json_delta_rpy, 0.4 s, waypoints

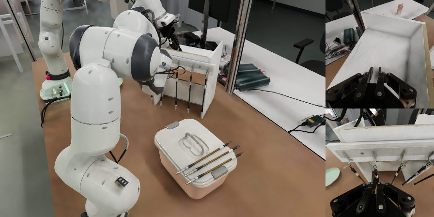R 469 9 263, 59 45 -67, 60 -80 0, 7. L 630 93 333, 42 -30 -86, -56 -83 1, 23. Camera -12 -938 878, 36 70 -62, 89 -46 -1

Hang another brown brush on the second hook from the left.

{"right": {"position": {"x": 8.5, "y": 6.1, "z": -5.3}, "rotation": {"roll": -0.1, "pitch": 0.1, "yaw": -0.3}, "grip": 0.00}, "left": {"position": {"x": 3.1, "y": 3.0, "z": -30.4}, "rotation": {"roll": 0.9, "pitch": 0.9, "yaw": -0.1}}}
